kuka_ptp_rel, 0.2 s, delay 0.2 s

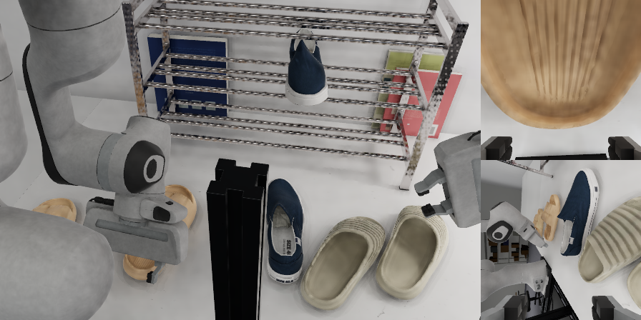R joints 14 2 -28 -150 52 100 -21, 325 -226 196, -27 85 -45, 14 -43 -89, 51. L joints -5 12 0 -163 1 139 45, 206 282 45, -59 6 -80, -10 -100 0, 76. Camera -225 4 704, 76 12 -64, 16 -99 0

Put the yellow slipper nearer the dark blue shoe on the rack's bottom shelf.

R: PTP_REL {A1 0.05, A2 0.30, A3 0.09, A4 0.16, A5 0.14, A6 -0.02, A7 -0.03}
R: GRIP(52.1)
L: PTP_REL {A1 -0.03, A2 0.93, A3 -0.12, A4 2.02, A5 -0.09, A6 -0.88, A7 -0.06}
L: GRIP(77.7)
